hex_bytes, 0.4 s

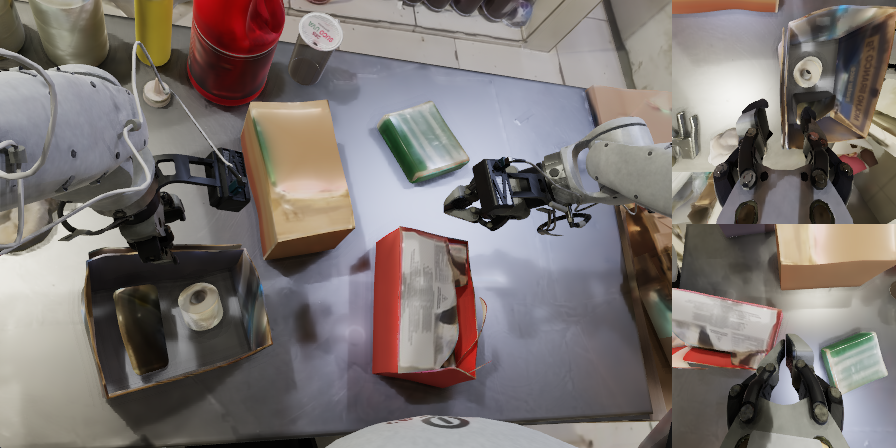R 395 718 316, -68 73 -9, -16 -3 99, 0. L -7 712 228, 31 95 -5, 20 -12 -97, 42. Camera 857, 27 90 35, 96 -29 0

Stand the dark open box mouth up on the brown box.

800800800800800800FFF7637F99E27FD7DE81FA33
